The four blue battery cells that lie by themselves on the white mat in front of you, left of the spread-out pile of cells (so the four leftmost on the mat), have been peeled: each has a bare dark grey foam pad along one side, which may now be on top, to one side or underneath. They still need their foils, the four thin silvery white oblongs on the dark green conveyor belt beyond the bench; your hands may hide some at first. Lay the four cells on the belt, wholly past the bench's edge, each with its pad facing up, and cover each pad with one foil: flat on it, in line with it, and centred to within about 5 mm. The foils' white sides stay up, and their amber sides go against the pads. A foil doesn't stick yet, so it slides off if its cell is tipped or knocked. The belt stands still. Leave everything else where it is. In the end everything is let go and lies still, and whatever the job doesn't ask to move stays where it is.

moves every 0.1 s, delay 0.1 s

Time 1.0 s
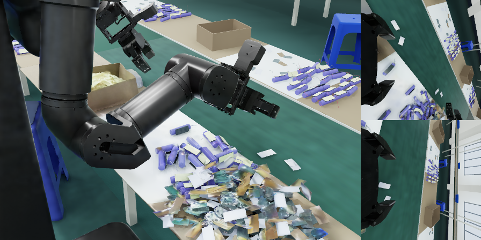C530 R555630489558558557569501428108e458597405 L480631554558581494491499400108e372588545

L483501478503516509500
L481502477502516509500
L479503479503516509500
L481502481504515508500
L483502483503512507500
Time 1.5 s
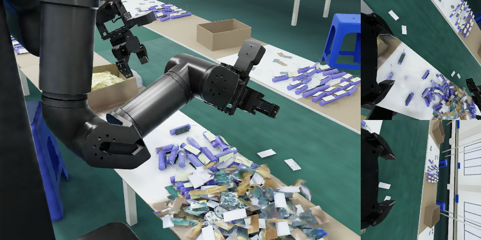C530 R555630489558558557569501428108e458597405 L470633544540590485464500407108e373580559

L487501486502510506500
L493500493502506503500e505491512
L495500495502505502500
L494501495502505502500
L493501493501505502500
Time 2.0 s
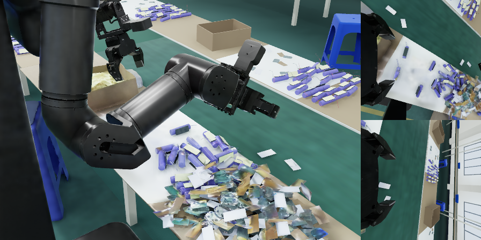C530 R555630489558558557569501428108e458597405 L464634538531594483452500412108e376575565

L494501494501504502500
L495500496502504502500
L495500496502504502500
L495500496502504502500
L496500497501503502500e505494507
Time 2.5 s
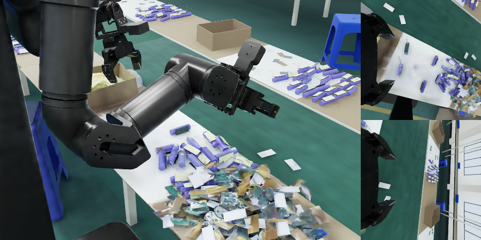C530 R555630489558558557569501428108e458597405 L461634536526595483445500416108e378573568

Le503495506
L501500502
hold
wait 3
L508511505501502501493
L516523511502504503493
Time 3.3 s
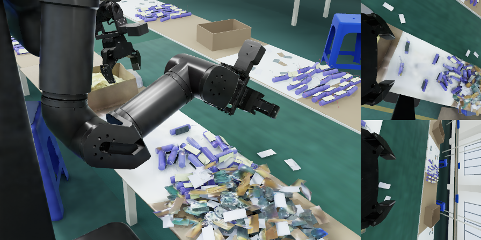C530 R555630489558558557569501428108e458597405 L461635535524596483443500418107e380572570

L515523513503504503494
L516523512503505503490
L516524512502505503492
L515522512503504503494
L508513507502502502500
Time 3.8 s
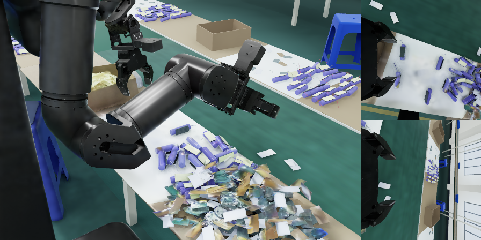C530 R555630489558558557569501428108e458597405 L469647541518597486437500422094e390570573

L507510504501502501492
L508511506501502501493
L508511505501502501495
L506509505501502501500e512496503
L505507504e511496503
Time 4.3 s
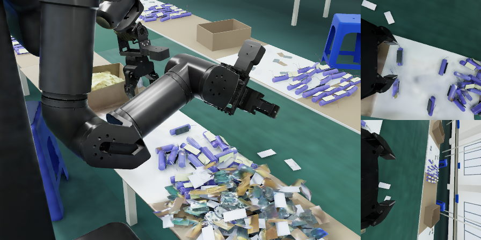C530 R555630489558558557569501428108e458597405 L473653544515598487434500425086e396570573

L505505504502501501500
L505505502
L504506502501501501500
L504506503
L503504501500501500500
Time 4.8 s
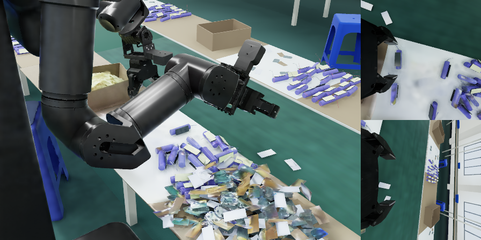C530 R555630489558558557569501428108e458597405 L475656545513598488433500426086e399569573

L502501501
hold
hold
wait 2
L500505499
L500509499
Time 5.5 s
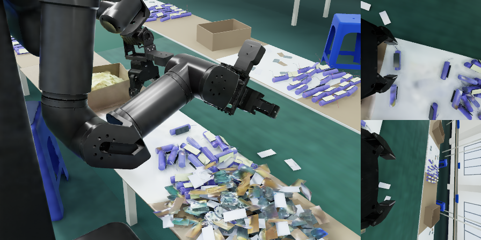C530 R555630489558558557569501428108e458597405 L475657546513598488433500426086e400569573

L500511498
L499510498500501501500
L499509497
L500506498
L501505499
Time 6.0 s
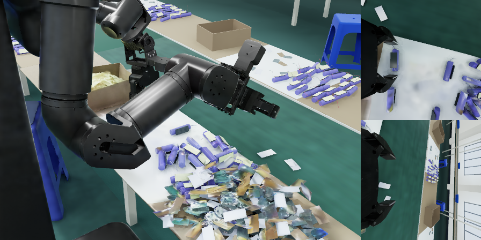C530 R555630489558558557569501428108e458597405 L476661545512599488432500427086e401570572

L499507499
L499505498500500500468
L499503498500500500468
L500501498500500500478
L499501499500500500490
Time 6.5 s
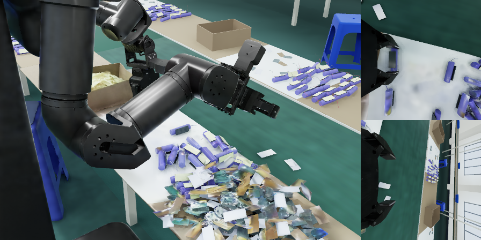C530 R555630489558558557569501428108e458597405 L476663545513599488432500427066e401571572

L499501499500500500490
L499501499500500500490
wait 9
L500490500500495500490
L501480502500489501490
L514482512500487500490
L524490523500488499490
L518496521500492500490
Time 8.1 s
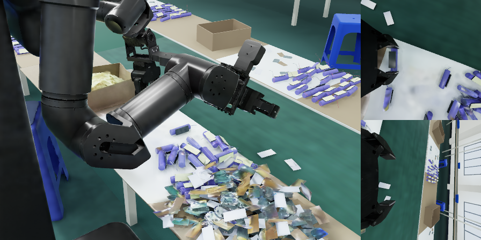C530 R555630489558558557569501428108e458597405 L478658548513599491443500418066e402572570

L518497522500492500490
L522499525500491500490
L523499527501491500490
L524498527500491500490
L525498528500491500490
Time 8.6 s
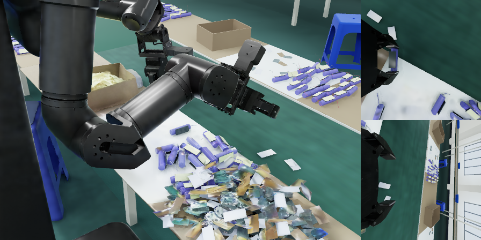C530 R555630489558558557569501428108e458597405 L487658560513599493456500410066e410572569

L523498528501492500490
L520500523501492500490
L516501519500492500490
L514501515500493500490
L512500513500494500490
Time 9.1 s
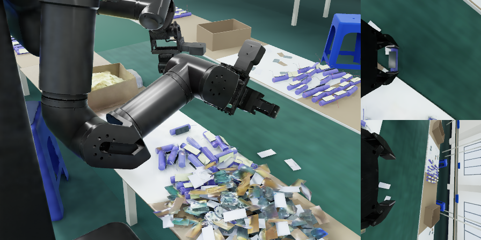C530 R555630489558558557569501428108e458597405 L496660571512599495469500405066e419572566

L509499508500496500490
L505501505500495500490
L503504502500494499490
L501506500500494500490
L500506499499495501490e505500498
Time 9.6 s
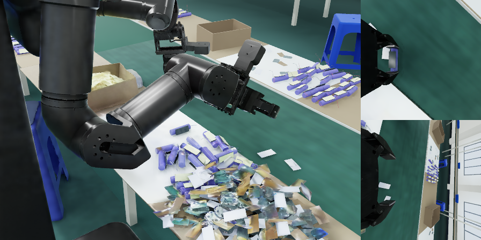C530 R555630489558558557569501428108e458597405 L499662574513599498478501402066e423572563

L502505499e504498500
L502504503
L502502500500500499519
L502500500500500499519
L501500500500500500514
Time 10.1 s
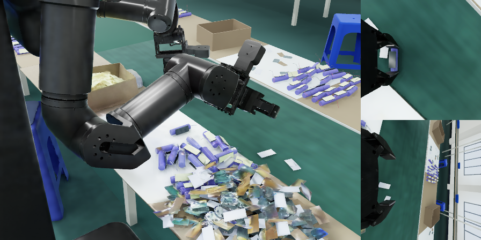C530 R555630489558558557569501428108e458597405 L499664574512599497481500402074e425572562

hold
hold
L501498500
L501498500
hold
hold
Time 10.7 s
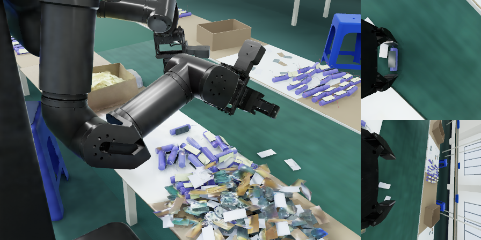C530 R555630489558558557569501428108e458597405 L499664574512599497481500402083e423573563

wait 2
L500491499499506494500
L500481497498511488500
L491486484497511489500
L488493468496510491500
L490498471497508494500
L489500474497506495500
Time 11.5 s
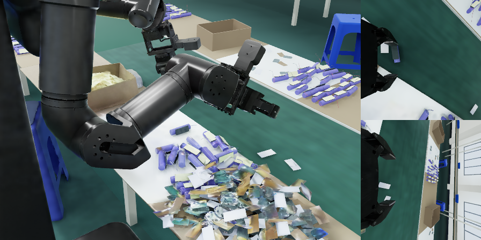C530 R555630489558558557569501428108e458597405 L497658567528596490466500406083e409573568

L488499469497506494500
L485500464497507494500
L489501476498504496500
L489501477497504496500
L489499471497506495500
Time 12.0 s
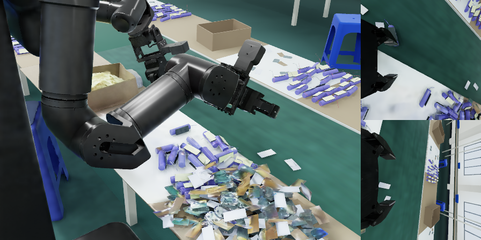C530 R555630489558558557569501428108e458597405 L492657553536592483456501410083e398575569

L485500464496507495500
L489501475497504497500
L488502476498504497500
L488500470497506495500
L484501463496507495500
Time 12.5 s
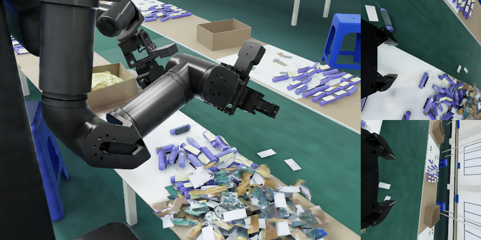C530 R555630489558558557569501428108e458597405 L488656540542587475448501415083e390575568

L488502477498504497500
L488501476497505497500
L487500471496506495500
L483501463495507496500
L488502476497504498500
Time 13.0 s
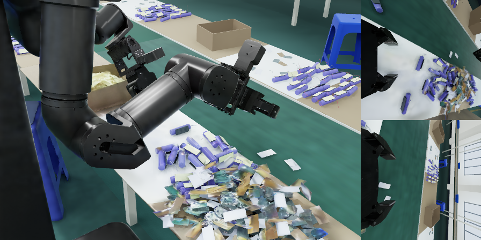C530 R555630489558558557569501428108e458597405 L483655525546582466440501420083e384576567

L489501477497504497500e489504493
L487500471497506495500
L484500463495507496500
L488501476497504498500
L488501477496504498500
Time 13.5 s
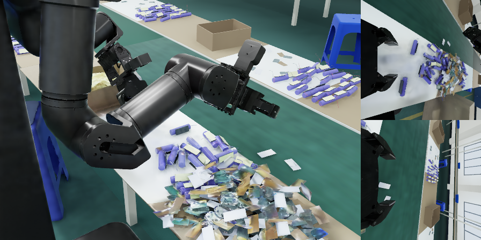C530 R555630489558558557569501428108e458597405 L477655511548576457432501426083e379577564

L487500470495506496500
L484501466495507496500
L488502477497504498500
L490501481497503499500
L492500481497504498500
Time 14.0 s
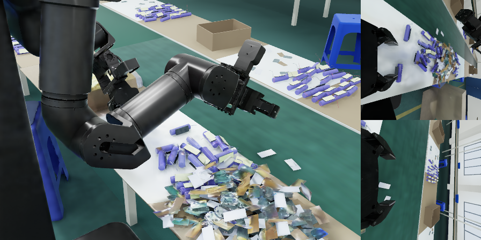C530 R555630489558558557569501428108e458597405 L472654499549570448426501432083e376578563

L491501481497504498500
L493501485498503499500
L494501487498502499500
L495500489
L495501491499501500500
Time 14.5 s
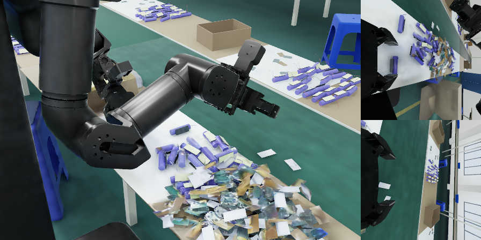C530 R555630489558558557569501428108e458597405 L470654492548566443423501436083e376579561

L496500490498502499500
L496500490
L495501491499501500500
L497500494
L498500496
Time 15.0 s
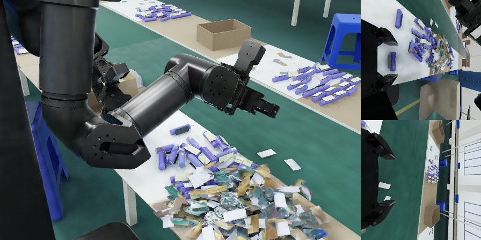C530 R555630489558558557569501428108e458597405 L468654489548565441422501438083e375579561

L499500497
L499500497
L499500498
L499500498
L499500498
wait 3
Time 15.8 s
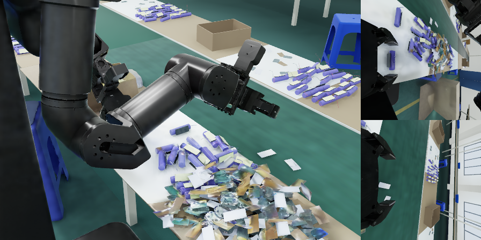C530 R555630489558558557569501428108e458597405 L468654488547565440422500438083e375579560

hold
L500505500
L500510499
L499511499
L499509500
L500508500499500500500
L500507500
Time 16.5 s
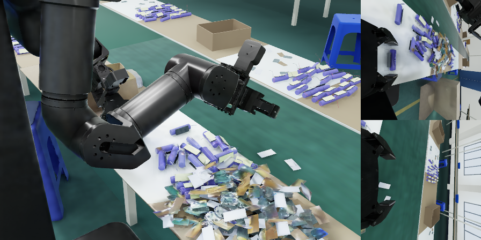C530 R555630489558558557569501428108e458597405 L468658487548564440422500438083e376581559

L499507500
L499507500
L499505500500500500471
L499502500500500500471
L500501500500500500480
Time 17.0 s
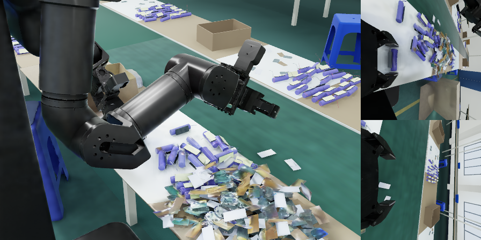C530 R555630489558558557569501428108e458597405 L468660487548564440422500438070e377581558

L500501501500500500490
L500500501500500500490
L500500501500500500490
hold
L500491501505504504490
L500481502511508508490
L510480513513510508490
L520485521513511507490
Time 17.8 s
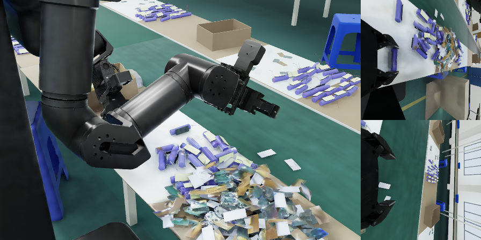C530 R555630489558558557569501428108e458597405 L467658488537574444417498444066e380581560

L525493529513509505490
L526496529512509504490
L519499524509506504490
L520499524510506503490
L520501528512508504490
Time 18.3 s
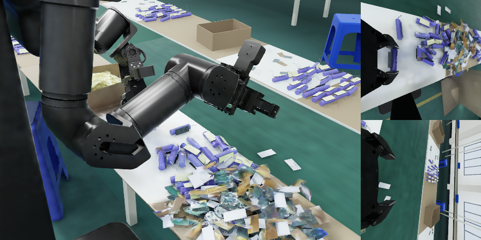C530 R555630489558558557569501428108e458597405 L476656501520587456410499457066e397578565

L519499523509506503490
L518499524510506503490
L519501529512508504490
L519499524510506502490
L519499525510506502490
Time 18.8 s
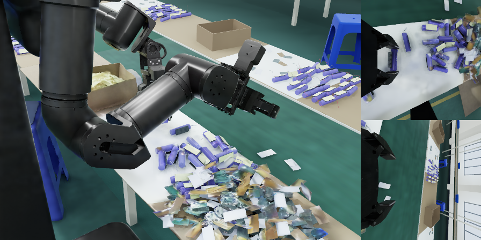C530 R555630489558558557569501428108e458597405 L485656514509595471405499469066e412573567

L519500528512508503490
L518499524510506502490
L517500524510506502490
L520501529513508502490
L518499524511506501490
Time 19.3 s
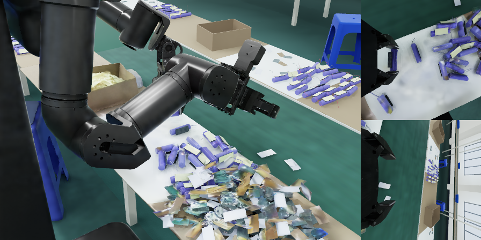C530 R555630489558558557569501428108e458597405 L493657526501599489402499481066e424568567

L517499524510506501490
L519500528512508502490
L517499525510506501490
L518499524511506500490e514496493
L519500529513507501490e516496491
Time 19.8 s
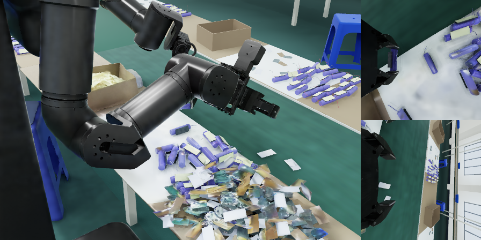C530 R555630489558558557569501428108e458597405 L501657539499600508400500493066e434563564

L516500522510505501490
L517499525510506500490
L518500526511507500490
L516499525511506499490
L513501519510506499490
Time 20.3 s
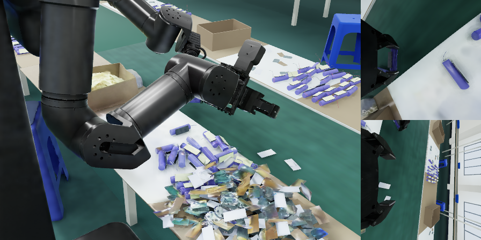C530 R555630489558558557569501428108e458597405 L510658551501596528400499505066e441561560

L510504515510506499490
L509504512509505499490
L506503509507504500490
L504504505506504499490
L502506502506504499490e499509493
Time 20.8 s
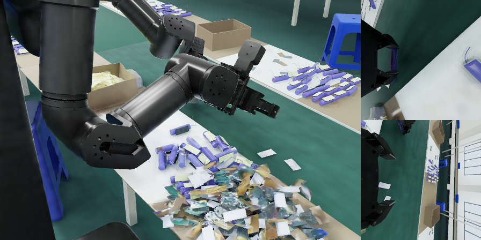C530 R555630489558558557569501428108e458597405 L514660557505591542401499514066e444561556

L500508500506504499490e498511492
L498508498504502500490
L500506499
L500506500
L500504500500500500519
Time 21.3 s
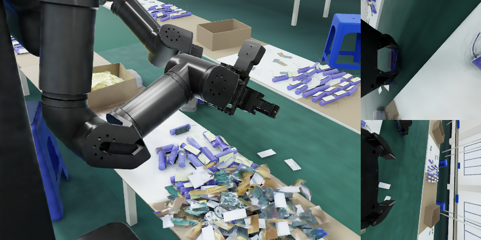C530 R555630489558558557569501428108e458597405 L515663558508587549402499518066e444565552

L500502499499500500519
L500500499499500500514
Le496504500
Le496504500
hold
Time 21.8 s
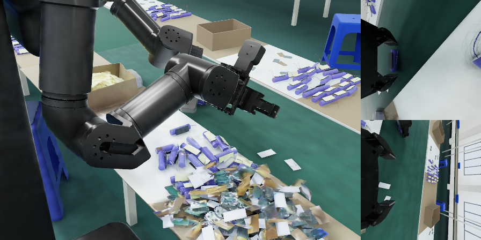C530 R555630489558558557569501428108e458597405 L515663558509587548402499519083e444565552

hold
hold
hold
hold
hold
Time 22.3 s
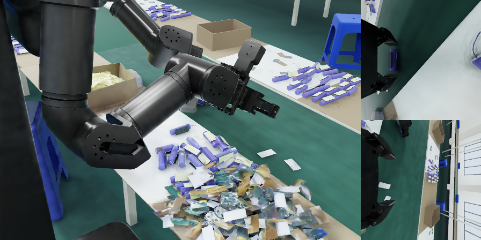C530 R555630489558558557569501428108e458596405 L515663558509587548402500518083e444566552

hold
R486503506500494500500 L500494500498496500500
R472506511500488500500 L500488500496492501500
R469509510499487500500e506493472 L501486499495492500500
R469509510499487500500e510491472 L502487500495492499500
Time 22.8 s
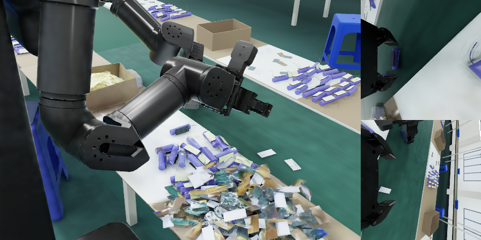C530 R548631492552558563577501436108e458595401 L514661558504589545401499511083e443565553

R467509511499486500500 L499490501495492500500
R469508511500487500500 L499491502496493500500
R469508511500488500494 L497491503495491499500
R467510511499487500494 L495491504493488499500
R469509511499487501495e509494487 L495492504493489499500
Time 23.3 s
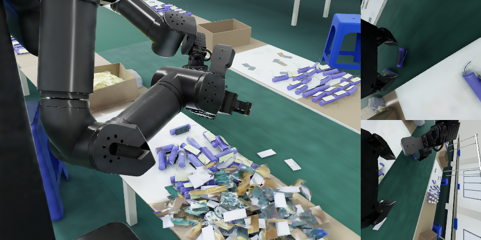C530 R533635498537557573589500455105e461592391 L512656559498593537400499496083e442564556

R469509510500487500500e511494489 L495492503493489499500e490503507
R468508512500486500500 L493493502493488499500e489504507
R470509511499487500500 L493495502494489498500
R471507511500487499500 L493495502494490498505
R468507512500486500500 L493495502493490498505
